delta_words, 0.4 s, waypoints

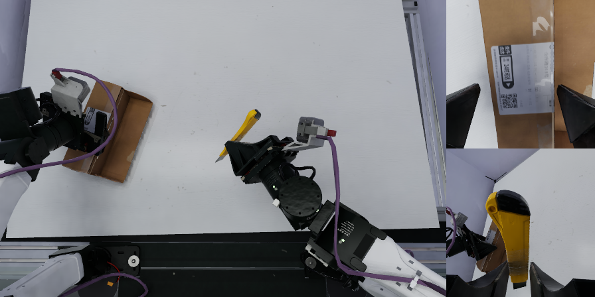R 26 546 113, -46 30 83, 68 73 12, 22. L -328 681 182, 20 79 58, 94 1 -35, 95. Camera 749, 0 98 19, 100 0 0

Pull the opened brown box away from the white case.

R right 27 down 22 near 2 tipnear 7 cw 3 close 11 L left 2 down 13 near 5 tipnear 3 ccw 2 tipleft 1 close 1
